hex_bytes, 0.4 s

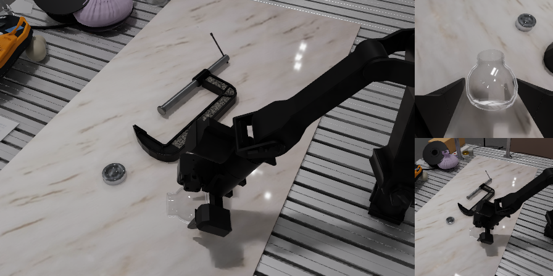R -55 699 453, -57 82 -2, -3 0 100, 86. Camera 737, -3 74 67, 100 4 0

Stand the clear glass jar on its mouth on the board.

7F6801803807B937FE000
